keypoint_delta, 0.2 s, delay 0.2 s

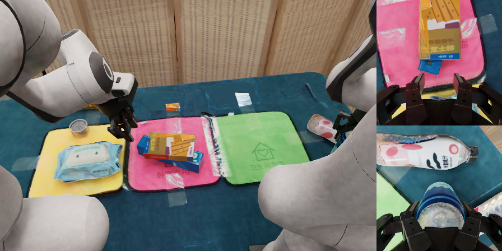R 472 665 516, 0 100 1, 80 1 -60, 63. L -183 646 555, 29 96 -3, -10 0 -100, 47. Camera 771, -1 75 66, 100 2 0

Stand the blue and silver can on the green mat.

R453478514529500471470499526 L500500500500500505500500496
